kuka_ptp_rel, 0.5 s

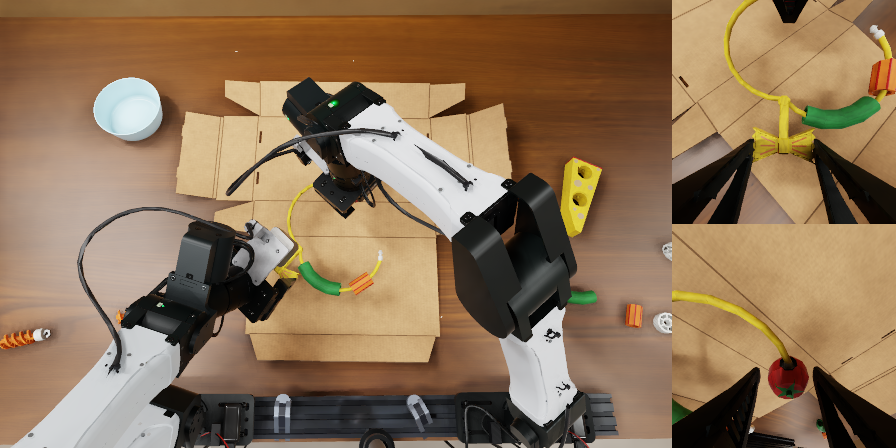R joints 38 128 105 -69 9 -8, 344 -7 78, 4 -13 -99, 71 -69 13, 55. L joints -16 63 19 -12 18 20, 219 123 64, 40 -46 -79, -70 -71 6, 61. Camera 65 30 788, 30 0 -95, -1 -100 0

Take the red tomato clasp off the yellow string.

R: PTP_REL {A1 -0.11, A2 -2.54, A3 -3.92, A4 0.89, A5 0.26, A6 -0.08}
R: GRIP(21.2)
L: PTP_REL {A1 0.07, A2 0.01, A3 0.00, A4 -0.01, A5 0.01, A6 0.01}
L: GRIP(50.1)
